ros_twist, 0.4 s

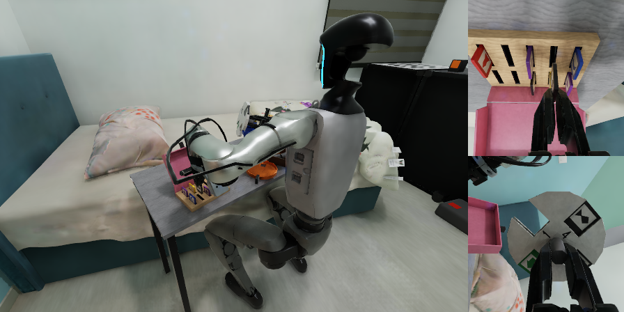R 234 67 326, 23 92 31, -1 -32 95, 15. L 226 281 159, 35 2 -94, -9 100 -1, 4. Camera -272 501 563, 70 -51 -49, -59 -81 0

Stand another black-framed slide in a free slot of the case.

right_twist: {linear: {x: 0.000, y: 0.000, z: 0.000}, angular: {x: 0.00, y: 0.00, z: 0.00}}
right_gripper: {position: 0.000}
left_twist: {linear: {x: 0.000, y: -0.001, z: -0.009}, angular: {x: 0.00, y: 0.00, z: 0.00}}
left_gripper: {position: 0.000}
